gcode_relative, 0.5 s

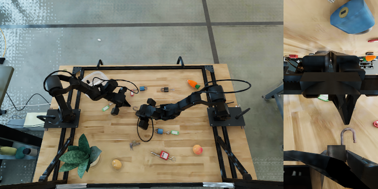R 26 28 24, 27 72 -65, 94 -34 0, 31. L 76 94 29, -24 -79 -57, 96 -29 1, 0. Camera -312 10 1037, 42 0 -91, -1 -100 -1

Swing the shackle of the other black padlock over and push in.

T1 G91 G1 X-0.7 Y-1.3 Z-1.7 A-0.4 B0.6 C1.8 S18.8
T2 G91 G1 X-0.5 Y-2.5 Z0.6 A0.1 B-0.2 C-0.1 S0.0
